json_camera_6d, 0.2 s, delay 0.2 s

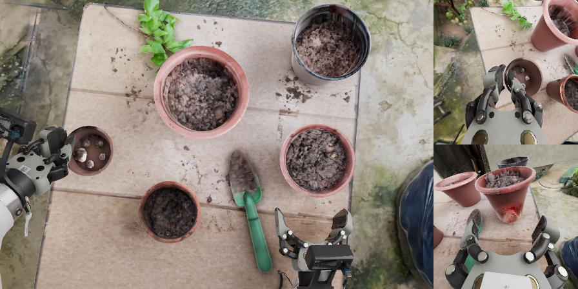R 171 113 821, -1 -97 25, 99 3 15, 119. L -265 -7 805, 42 -60 68, 90 35 -25, 4. Camera 891, 1 -14 -99
{"right": {"position": [0.171, 0.113, 0.821], "rotation": [0.154, -0.250, -0.956, 0.988, 0.030, 0.152], "gripper": 0.119}, "left": {"position": [-0.265, -0.007, 0.805], "rotation": [0.090, -0.721, -0.687, 0.903, 0.350, -0.249], "gripper": 0.004}}

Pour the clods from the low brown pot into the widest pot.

{"right": {"position": [0.171, 0.113, 0.821], "rotation": [0.154, -0.251, -0.956, 0.988, 0.030, 0.152], "gripper": 0.121}, "left": {"position": [-0.247, -0.036, 0.763], "rotation": [0.222, -0.695, -0.684, 0.904, 0.410, -0.124], "gripper": 0.000}}
